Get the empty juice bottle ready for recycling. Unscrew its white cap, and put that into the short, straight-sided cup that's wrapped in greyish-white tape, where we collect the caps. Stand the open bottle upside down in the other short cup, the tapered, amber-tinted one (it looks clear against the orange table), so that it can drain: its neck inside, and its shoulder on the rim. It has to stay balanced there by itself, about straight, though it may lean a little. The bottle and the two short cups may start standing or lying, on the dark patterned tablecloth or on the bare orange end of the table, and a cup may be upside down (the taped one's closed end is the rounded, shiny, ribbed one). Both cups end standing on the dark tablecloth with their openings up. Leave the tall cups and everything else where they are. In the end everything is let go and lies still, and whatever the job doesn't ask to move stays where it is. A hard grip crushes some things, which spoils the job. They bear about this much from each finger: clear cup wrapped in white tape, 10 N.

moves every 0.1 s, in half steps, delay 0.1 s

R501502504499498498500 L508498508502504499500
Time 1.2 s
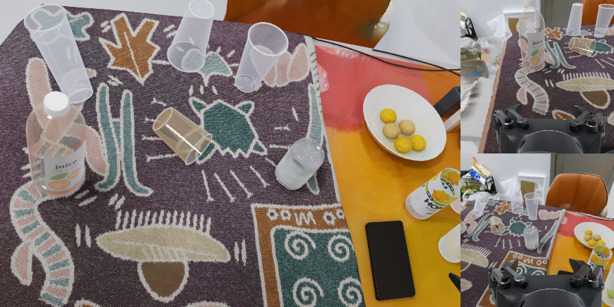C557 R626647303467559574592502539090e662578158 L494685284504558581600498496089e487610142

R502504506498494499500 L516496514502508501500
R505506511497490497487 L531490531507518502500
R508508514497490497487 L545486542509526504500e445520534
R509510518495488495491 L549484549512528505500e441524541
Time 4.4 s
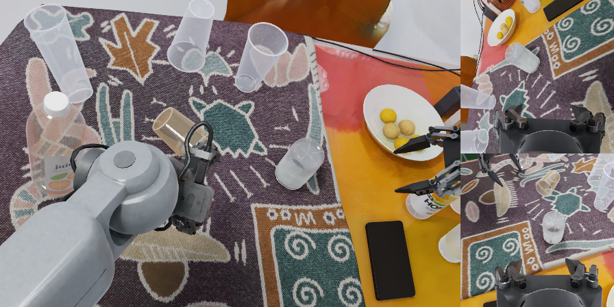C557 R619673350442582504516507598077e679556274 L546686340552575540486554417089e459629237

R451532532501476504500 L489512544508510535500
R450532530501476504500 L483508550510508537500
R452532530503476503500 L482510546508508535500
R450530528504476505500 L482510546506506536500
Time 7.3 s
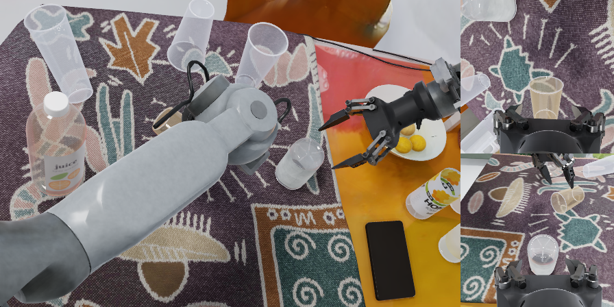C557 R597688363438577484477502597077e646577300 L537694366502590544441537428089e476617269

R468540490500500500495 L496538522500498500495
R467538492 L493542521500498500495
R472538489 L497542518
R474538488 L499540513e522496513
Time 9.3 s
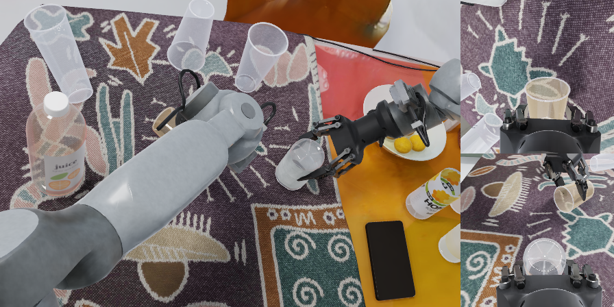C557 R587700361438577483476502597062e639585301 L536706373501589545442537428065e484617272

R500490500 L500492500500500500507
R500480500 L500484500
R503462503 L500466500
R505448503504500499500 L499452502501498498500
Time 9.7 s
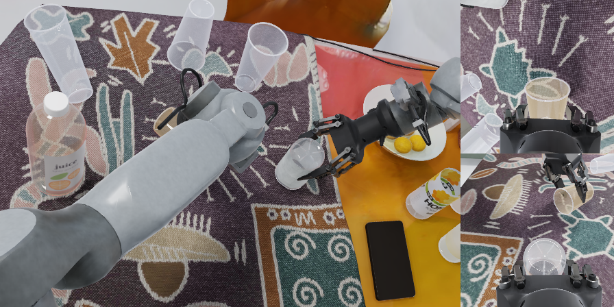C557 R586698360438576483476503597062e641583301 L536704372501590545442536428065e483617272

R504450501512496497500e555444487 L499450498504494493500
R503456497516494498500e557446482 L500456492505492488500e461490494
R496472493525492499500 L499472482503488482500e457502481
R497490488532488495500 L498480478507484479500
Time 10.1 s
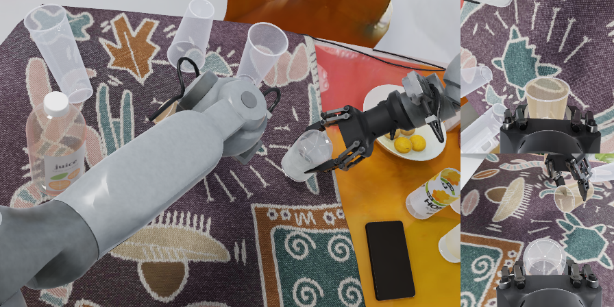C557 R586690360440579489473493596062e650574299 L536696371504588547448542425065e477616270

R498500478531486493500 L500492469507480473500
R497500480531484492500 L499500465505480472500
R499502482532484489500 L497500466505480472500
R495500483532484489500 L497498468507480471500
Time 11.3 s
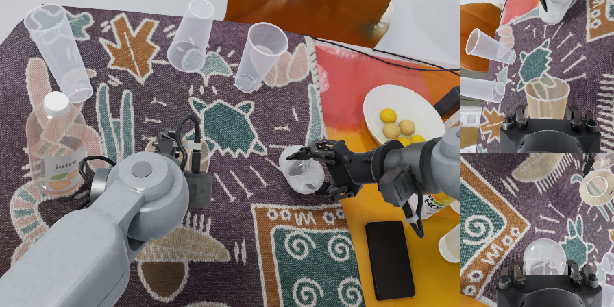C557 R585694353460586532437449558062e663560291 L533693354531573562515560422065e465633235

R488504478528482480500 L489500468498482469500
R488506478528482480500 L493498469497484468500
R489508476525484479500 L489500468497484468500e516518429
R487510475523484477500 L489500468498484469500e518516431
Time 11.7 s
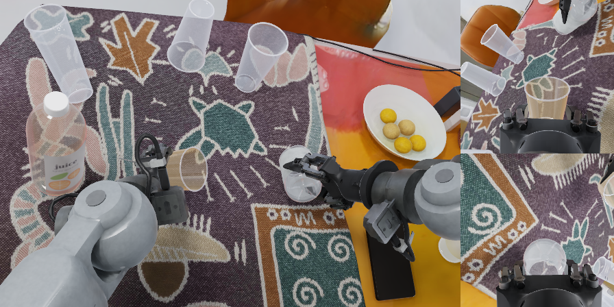C557 R584695351469583546424449540062e661559293 L532692348539565565537553424065e465636222

R486512471522482475500 L495500466495486468500
R488512472522482473500 L495498468495486466500
R488514472519484472500e455520527 L492498471495486466500
R487512475519484472500e467536517 L492500469495488466500
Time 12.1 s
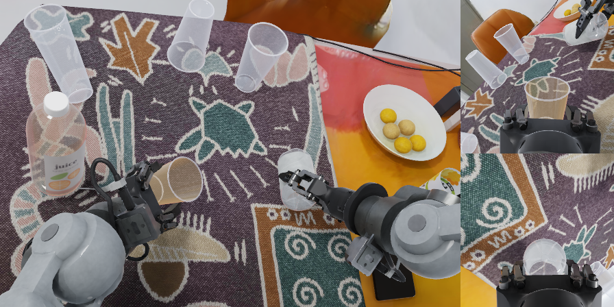C557 R584696348479579558411460523062e654562298 L530692342547557568556540427065e468638209

R485512475520486474500 L492500469493488469500
R485512475520486474500 L490502470492488469500
R493514475516492475500 L494500471493490469500
R496514476513494478500 L493502475495492474500
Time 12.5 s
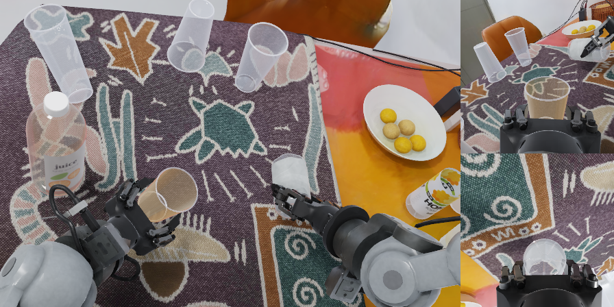C557 R582698345489572568403478508062e652573297 L529690336554547569569522431065e470639201

R488510480510494483500e492546492 L494506479494494479500
R490508486509494487500e491536496 L496502485493494483500
R493506489507494488500 L496502486494496487500
R495506491506496486500 L498500486496496486500
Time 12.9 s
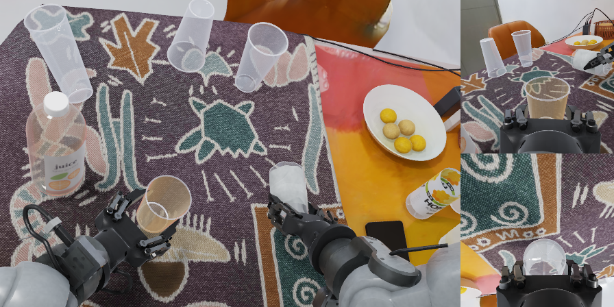C557 R582699343495568573401490503062e651582296 L528691332558542570574509433065e471639196

R494504493507496488500e492528494 L497502488496496486500
R492504492506494490500e504534484 L499504488497498488500
R502508491504498491500 L499502490497498488500
R501504496 L498502494496498495500
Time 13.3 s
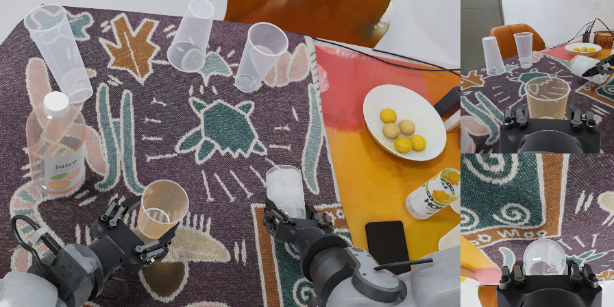C557 R581700341499565576400498500062e649587296 L527690330560538570576501435065e472638194

R495502497e503510495 L499502496
Re508508492
hold
hold
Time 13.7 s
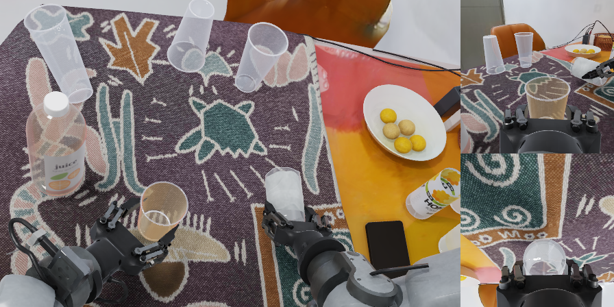C557 R581700341499564576400500499062e648589295 L527690330560538570576500435065e472638193

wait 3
R501504502 L500506500501500498500
R501508504 L500510500
R501518502502500501500e518532474 L500522500
R498524501e520542468 L500524500
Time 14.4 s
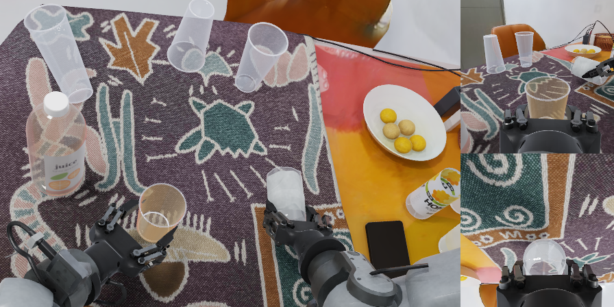C557 R581701342499564577400500499062e649590294 L527692329560537570576500435065e473639193

R509534494 L502528501
R503532497 L504530501
R499524498e512532474 L504524501
R495516497e518534466 L502518501
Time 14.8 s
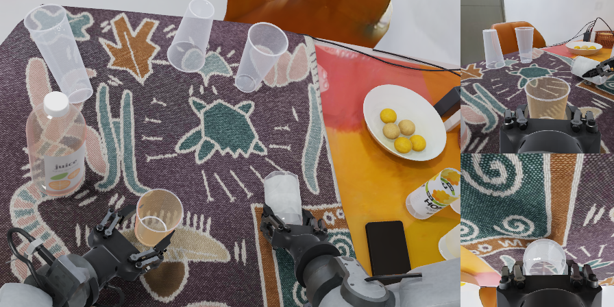C557 R582706342499563578400500499062e651596290 L527697329560537570576499435065e474639194

R503512495498502501519 L502508501499500498524
R503506497498500501519 L504502501499500498524
R499502498500500500514 L504498501500500500518
L502498501502500499505
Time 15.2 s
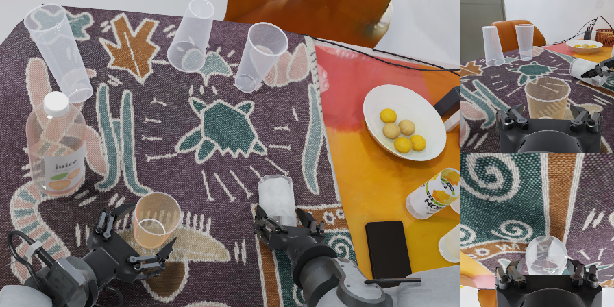C557 R582708342499563577400500499078e653599287 L527699329560537571576499435086e474639195

hold
R496500499 L504502499
hold
R498494492 L498498494
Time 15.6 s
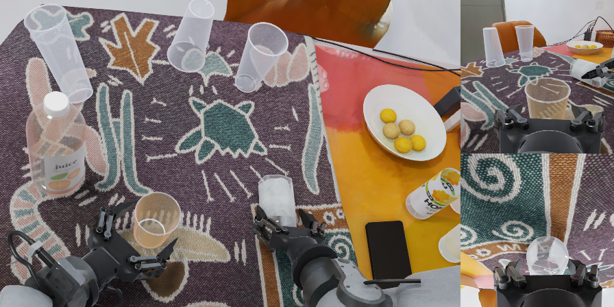C557 R582708342500563577400500500080e653600286 L527699330560537571576499435088e474639195

R498490486 L493494489
R500478471e526506474 L483490482
R504470462e537508467 L476486480
R508468452496502501500 L470484473
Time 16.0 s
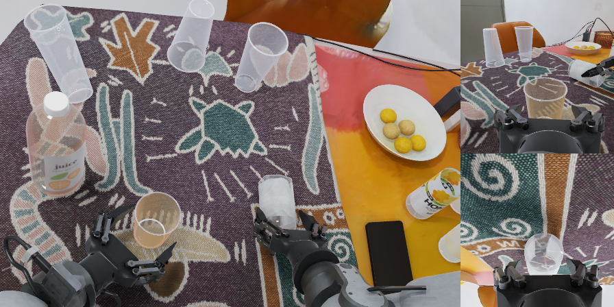C557 R581704338499563578400500499080e655600285 L526698327561537571576499435088e473638192

R506466453494500500500 L469480469
R500468471487500499500 L462476467
R501472487481502497500e523480492 L460472467502500499500
R497476513472504495500e517474502 L449464472505500496500
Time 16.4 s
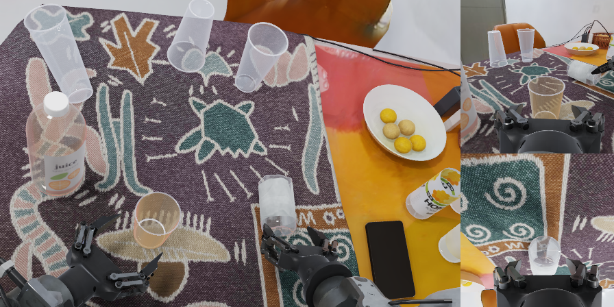C557 R582699330500569572400501499080e660598282 L519694321561537571576499435088e469635186

R498482523468504496500 L442460477509500494500
R495480528485502500500 L459476488505500496500
R497482528483504498500 L459478493505500496500
R501494518469504494500 L448466493509502494500
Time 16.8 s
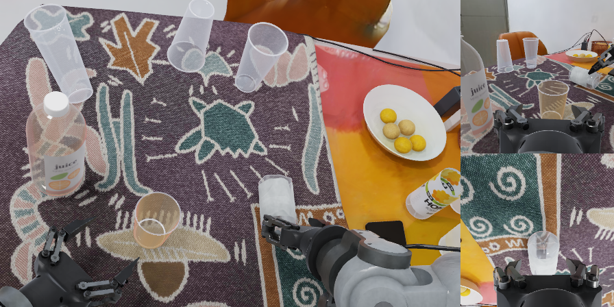C557 R581697331504582558400504501080e661593283 L511687317562531572576498435088e464631181

R492480533483502498500 L451480497506500498500
R492480533483502498500e483470529 L454484504505500496500
R497492519469502494500e475466536 L446474508508500492500
R495480541467504494500 L426478526511498495500
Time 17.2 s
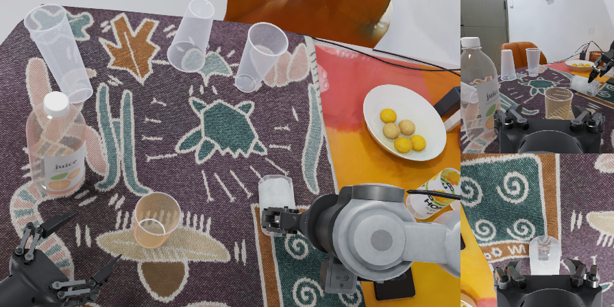C557 R581697333507591540400508501080e659589288 L503682316565524572575498434088e461630181

R493480541467504494500 L431484537511500495500
R493482541470504496500 L437494548509500494500
R491484536472504495500 L437502557507498496500
R495488528481504497500e461470533 L456504543
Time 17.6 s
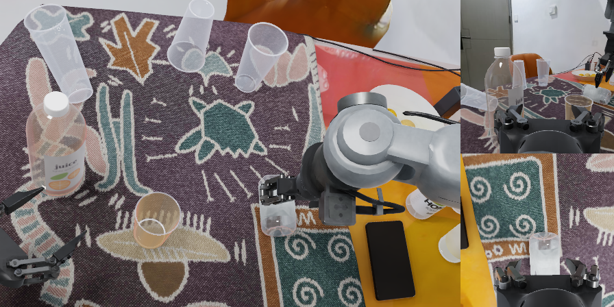C557 R581694337512598515401512501080e651584295 L490679324566516574575499434088e459631189

R493488527481502497500e456466535 L465506539503500497500
R500490523476500496500 L468504536505502495500
R497490528480502495500 L465502539505498496500
R498492521484502496500 L473504530
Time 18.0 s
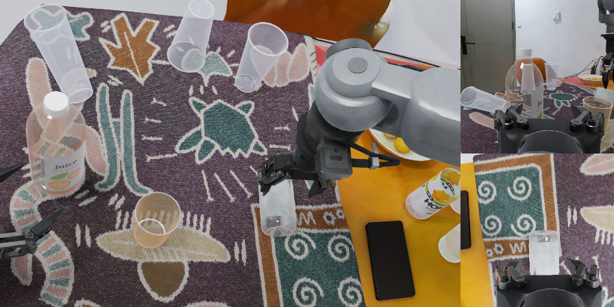C557 R580693341514599498401514500080e643580301 L483679331566512574575499433088e458632199

R494492516485502498500e455466527 L480504524501500498500
R495492514487502499500e457458526 L483500521503500497500
R503492520493500496500 L486502516
R502494514495500497500 L489502513
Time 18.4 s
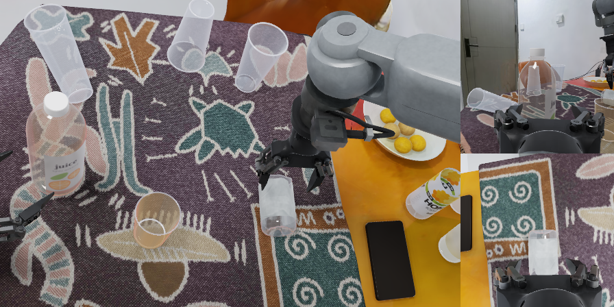C557 R579692343515598487401515500080e635576305 L479680336566510574575499434088e458633205

R502498506 L494498508
R501498504496500499500e478472512 L494498508502500499500
R501496504e473468514 L494500508
R506492513497498497500 L491498511503500497500
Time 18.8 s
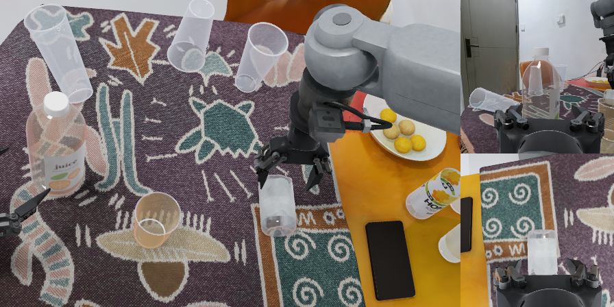C557 R579692343515597483401515500080e631574307 L477680337566510575575499434088e458633207

R502494508495500497500 L492498510
R502498506 L494502510
Re485486506 L497500505
Re491486505
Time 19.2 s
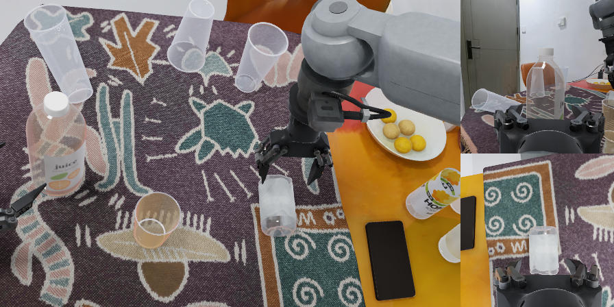C557 R579691345516597481401516499080e628572308 L476680339566508575575499434088e458633210

R503496503
R501496504
hold
hold
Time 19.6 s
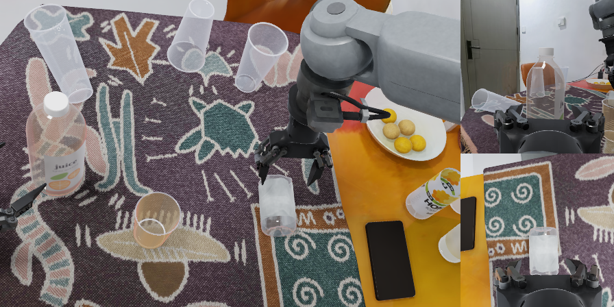C557 R579691345516597481401516499080e627571308 L476680339566508575575499434088e458633210

hold
hold
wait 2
R499508498 L506500509
R501516498 L512500515
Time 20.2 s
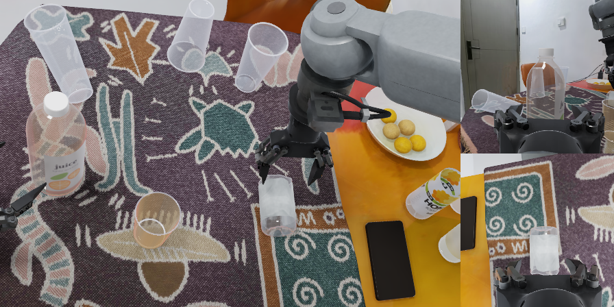C557 R579691345516597481401516499080e627571308 L476680339566508575575499434088e458633211

R505532495498502501495 L524500529501502502500
R506544492498502499495 L531502537
R509550489498502499495e482518501 L534502542
R506550486498500499495e484516500 L533506539
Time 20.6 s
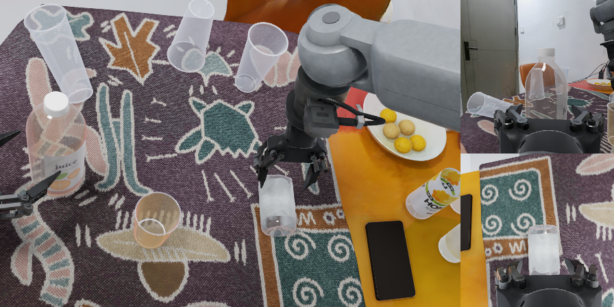C557 R580697345515597480401516500076e626574308 L481680345567508574574500433088e460634215

R511546487499500498495 L533508539
R509546487 L533506539
R508536490 L526504528
R506526492 L518504520
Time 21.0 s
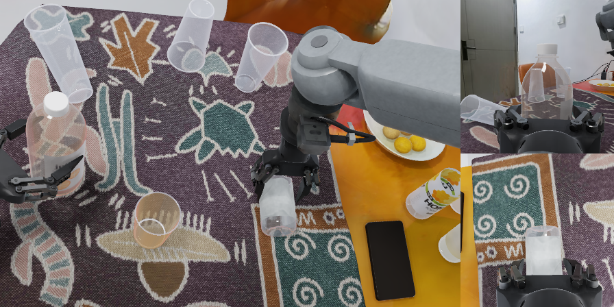C557 R581705343515597480401516501071e623577308 L488681353567508574574500433088e463635222

R502514493500500500495 L506506509498500501495
R503508495499500498495 L503502503498500501495
R503504497499500498495 L498502501500500500495
R501504498500500500495 L500502500501500502495
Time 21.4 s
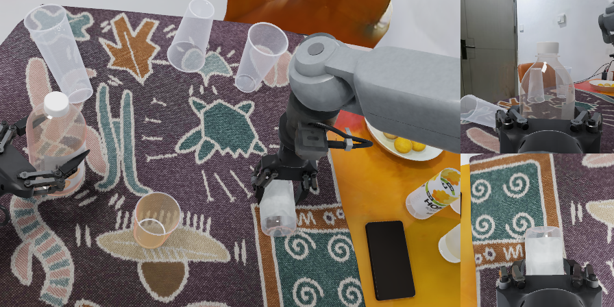C557 R581707343516597480401516501066e623578308 L489681355567508574574499433084e464635224

R501504496500500500495 L500502500500500500495
R503504495500500500495 L499500498500500500495
R503502497500500500495 L499502498500500500495
L500502500500500500495
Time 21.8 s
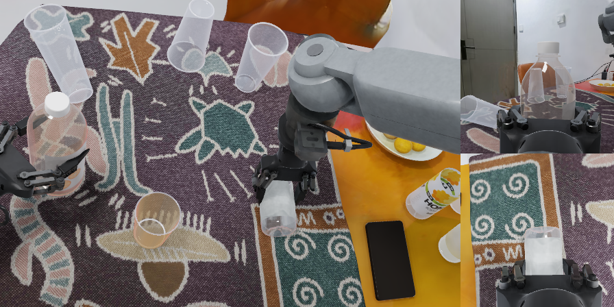C557 R581707342516597480401516501062e623578308 L489681355567508574574500433082e464635224

L500502500500500500507
R500502500500500500507 L500500500
R500490500 L500492500
R500480500 L500484500
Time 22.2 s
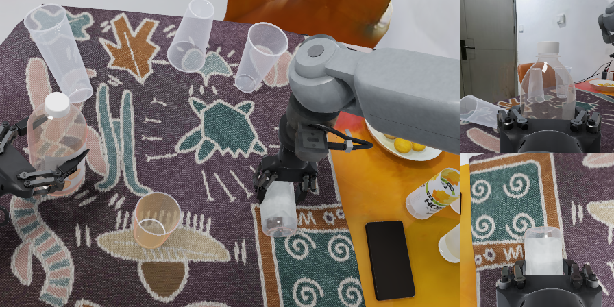C557 R581707342516597480401516500061e624578308 L489681355567508574574500433082e464635223

R499460502 L498466499502498501500
R496442507504500501500 L494454500503498503500
R493444512513498503500 L496446499510496506500
R492450515519498503500e533446499 L496442501515494510500
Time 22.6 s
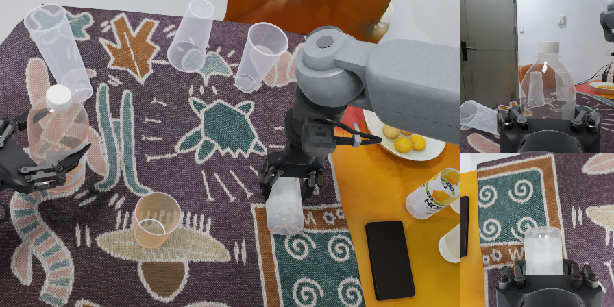C557 R582701342516597482401517501061e627573308 L489675355566508575575501434082e463635219

R490468515530496502500e536452496 L499446496516492514500
R493480521536494503500 L497442497519490516500
R491488511536494505500 L496444495524490518500
R493490512538496504500 L496446495524488520500
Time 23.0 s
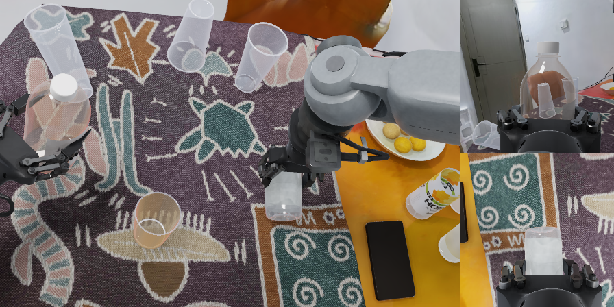C557 R580696346515599505401515502061e634566307 L489665355560505580578517440082e462636211

R490492509538494504500 L496448495524486520500
R490494509536494505500 L499446496524488520500
R490494509536494505500 L501446496522486519500
R491498506536496503500 L499446496522486521500
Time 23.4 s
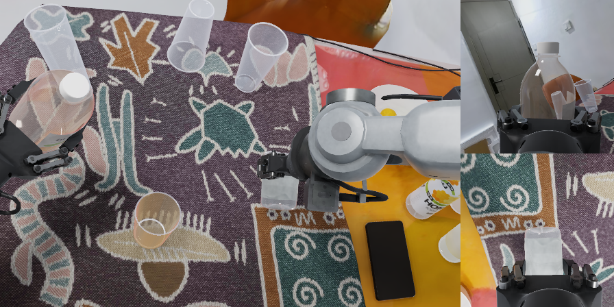C557 R578694351511593535401511503061e639566305 L488656354551500586579538453082e464636204

R490500503536496503500 L502456493520486521500
R490502503536494503500 L499462496520484521500
R488502503534492503500 L501472496518484522500
R488504503536494503500 L499478496518484522500
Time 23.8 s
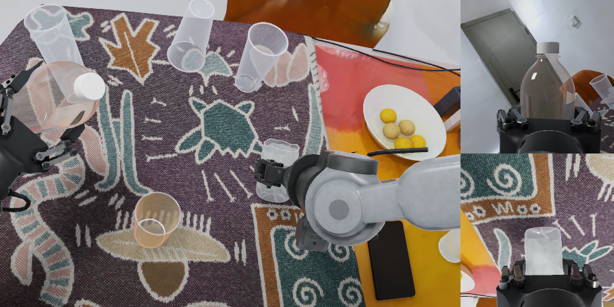C557 R576693355508579560400507504061e638570305 L488648353541495591576557469082e467637198

R489502505536494503500 L498486494517484522500
R488506501536494503500 L498490494517484522500
R490504509536494503500e497578482 L497492497516484521500
R488506508536494503500e531612454 L499494496514482521500
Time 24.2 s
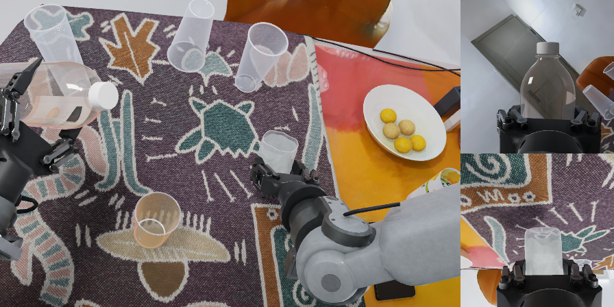C557 R574691358503559581400503501061e634578305 L487646353531490595567573486082e473639194

R502510506532500504500 L501496496512484522500
R509514502528502503500 L505494495509488518500
R504508505521500502500e525580448 L501496498508490512500
R504508505520500505500e526576443 L503496497507490511500
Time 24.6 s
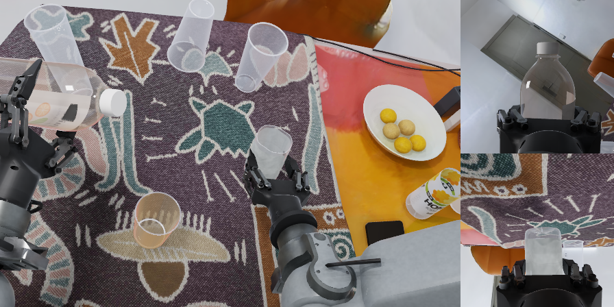C557 R571691361498538592400501498061e638597296 L486645352522486597557582499082e477640192

R506504509524500504500 L501498498506490513500e498498494
R507508504519502501500 L503498497505492511500e491496496
R505510503513502501500e505546459 L503498497505494509500
R497502505511500503500e508542461 L503500497504496507500
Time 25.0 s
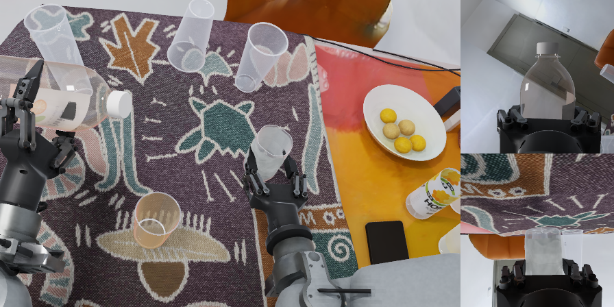C557 R571691362496524597400500496061e641609287 L486645352516483597549587507082e478640192

R503504503
R507504502
R503500503
R501498504
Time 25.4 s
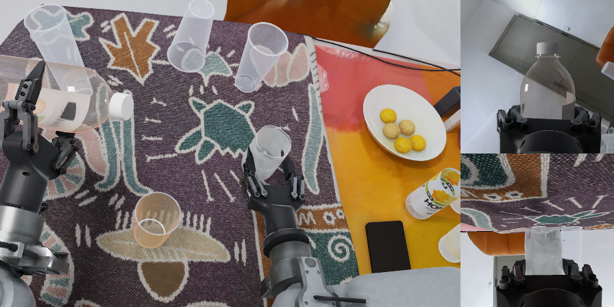C557 R571692362496520598400499497061e642614282 L486645352516482597547588508082e478640192

R501498504
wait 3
R501504502
R501510502
R498520499e503526472
R497528497e504534462
R504534493
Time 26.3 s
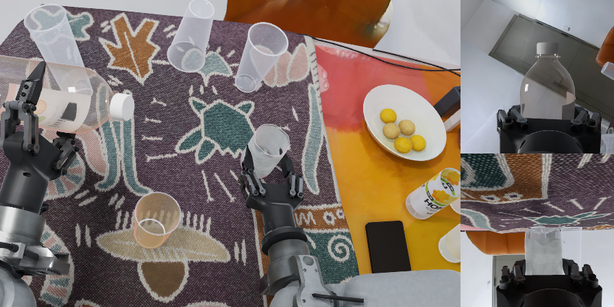C557 R571693364496519598400499496061e642616280 L486645352516482597547588508082e478640192

R503530495
R497520497
R497516497e505528464
R497510497498500501519e509524464
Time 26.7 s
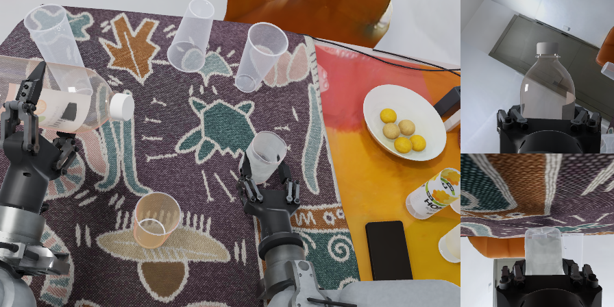C557 R571698363496519598400499496061e641620276 L486645352516482597547588508082e478640192

R509510494498502501519
R505504496500502500514
hold
hold
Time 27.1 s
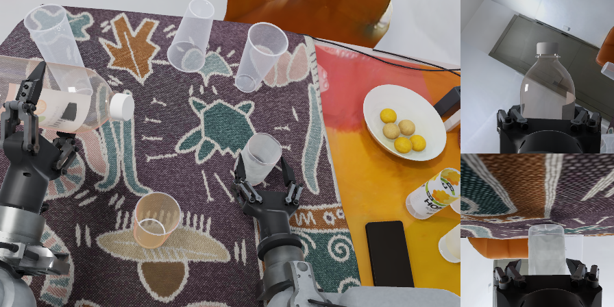C557 R571699363496520598400499497079e642623272 L486645352516482597547588508082e478640192

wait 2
R499498490
R501496481
R502494462e523512465
R504494445e530516452
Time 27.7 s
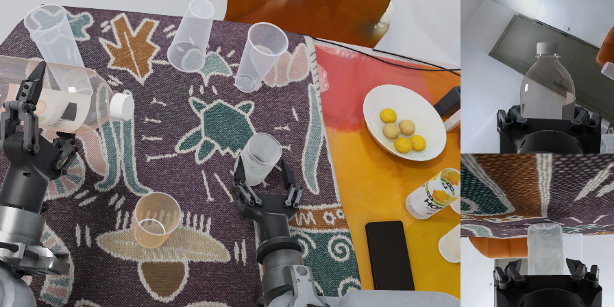C557 R571697361496519598400499497080e643623271 L486645352516482597547588508082e478640192

R505492436496498501500
R499486436495496504500
R484466450492490510495e548490464
R468458459488484516495e557482466
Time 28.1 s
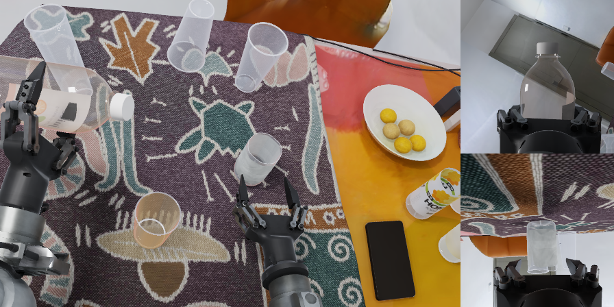C557 R569694349493521598400496494079e649623265 L486645352516482597547588508082e478640192

R463440477485480521495
R453432486484476523495
R450420493484476523495
R449418495482476524495e551452498
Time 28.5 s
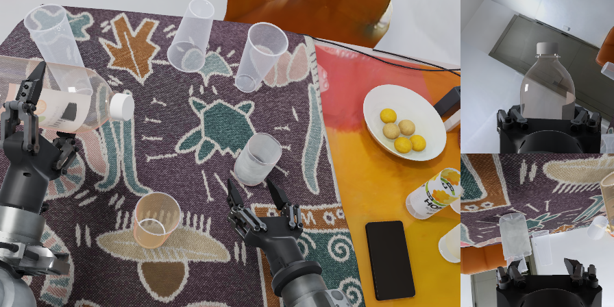C557 R559684343474530592404480479073e660617262 L486645352516482597547588508082e478640192

R447418496482476524495e546454496
R451420497481478522495
R448422493479478520495
R448416498479478522495
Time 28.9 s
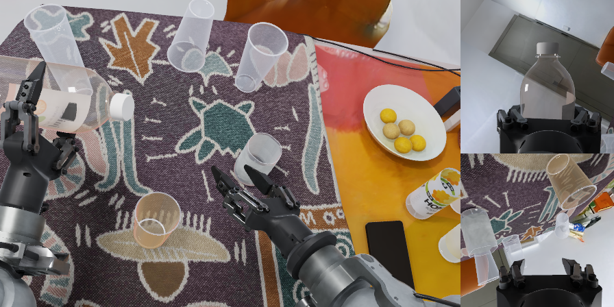C557 R547670340453538580414460468066e668608263 L486645352516482597547588508082e478640192

R445414496479478522500
R448416498479478520500
R445414496478478518500
R446416498476478517500
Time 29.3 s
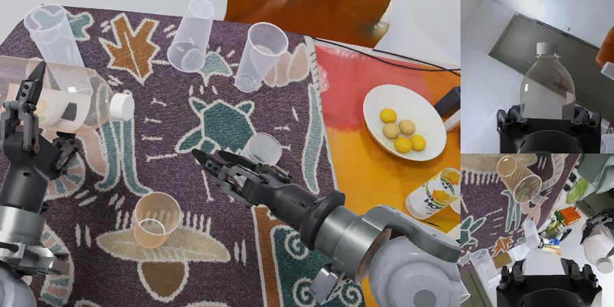C557 R535655337435543562427442464063e671601266 L486645352516482597547588508082e478640192

R443414497476478517500e495466536
R444414501476480517500e488468541
R449422502479480514500
R451426503480482512500
